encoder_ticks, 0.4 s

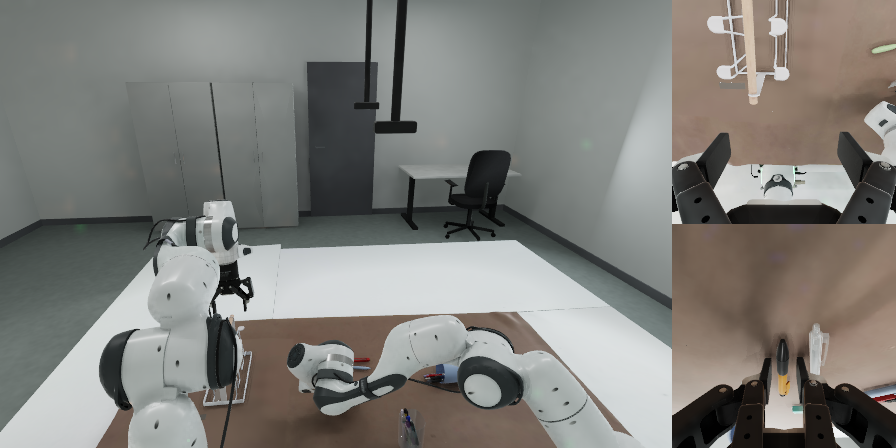R joints 46 43 12 -79 -40 99 -46, 457 61 13, 27 -51 -82, 87 49 -1, 26. L joints -4 -2 3 -93 -2 84 0, 513 436 337, -15 -3 -99, 5 -100 3, 88. Camera -411 180 976, 93 -7 -36, -7 -100 0
2572,2541,2183,1152,1590,3177,1524,26,2007,2022,2077,993,2021,3005,2047,88

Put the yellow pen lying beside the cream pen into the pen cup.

2567,2531,2184,1133,1589,3189,1527,26,2007,2022,2077,993,2021,3005,2047,88
